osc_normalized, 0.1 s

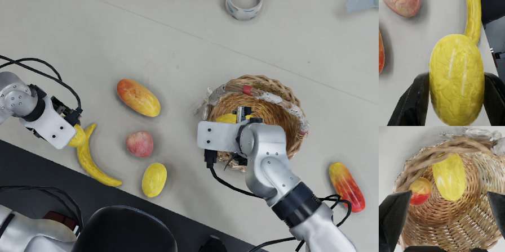R 312 -70 135, 23 25 -94, 91 28 30, 72. L 199 244 99, -3 -39 -92, -94 33 -11, 43. Camera 113 -51 921, 22 9 -97, 37 -93 0

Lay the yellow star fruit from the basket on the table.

[0.029, 0.002, -0.069, -0.042, -0.003, 0.017, -0.76, 0.000, 0.000, 0.000, 0.000, 0.000, 0.000, 1.00]
